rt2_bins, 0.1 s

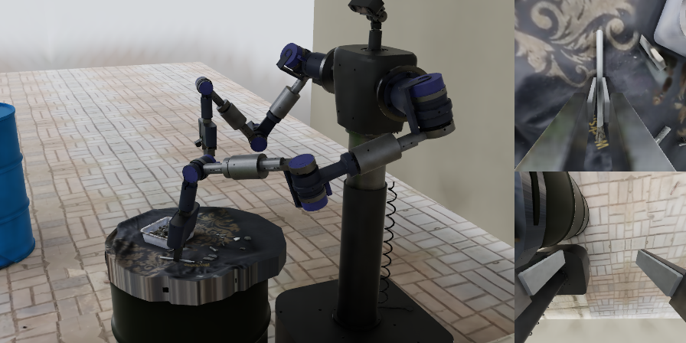R 415 -480 124, -1 0 -100, -3 -100 0, 90. L 675 95 19, 14 -20 -97, -57 -82 9, 7. Camera 974 1681 889, -32 -88 -34, -94 34 0

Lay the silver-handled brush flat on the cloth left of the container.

0 128 128 128 128 128 128 1 128 128 127 128 128 128 197
